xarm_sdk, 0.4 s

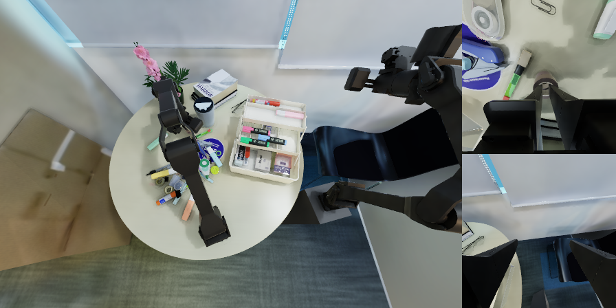R 328 -360 285, 71 -27 -64, -38 -93 -2, 86. L 473 280 43, 9 -8 -99, 69 72 0, 12. Camera 12 182 652, 41 -10 -91, -23 -97 1
right.set_servo_cartesian([327.7, -360.3, 285.4, -177.9, -49.9, -23.7])
right.set_gripper_position(850)
left.set_servo_cartesian([472.5, 280.4, 43.0, 179.9, 6.7, 136.1])
left.set_gripper_position(115)

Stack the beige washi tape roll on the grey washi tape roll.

right.set_servo_cartesian([327.7, -360.3, 285.3, -178.0, -49.9, -23.6])
left.set_servo_cartesian([473.0, 280.5, 36.4, 179.8, 6.8, 136.1])
left.set_gripper_position(212)
